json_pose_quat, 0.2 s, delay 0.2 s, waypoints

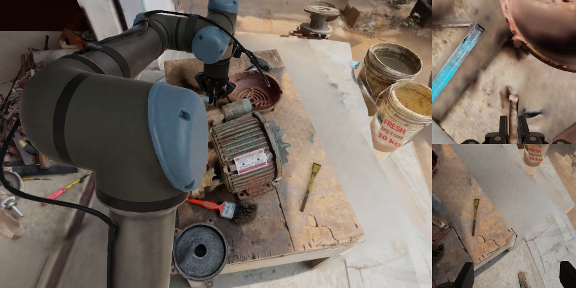R 376 -277 439, 49 1 -87, 1 -100 0, 87. L 698 252 107, -13 1 -99, -2 -100 -1, 13. Camera 137 -13 781, 51 23 -83, 42 -91 0
{"right": {"position": [0.376, -0.277, 0.439], "rotation": [0.003, -0.967, -0.006, -0.256], "gripper": 0.087}, "left": {"position": [0.698, 0.252, 0.107], "rotation": [0.006, -0.998, 0.011, 0.065], "gripper": 0.013}}

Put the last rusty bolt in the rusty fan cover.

{"left": {"position": [0.783, 0.196, 0.095], "rotation": [-0.004, -0.998, 0.062, -0.014], "gripper": 0.000}}
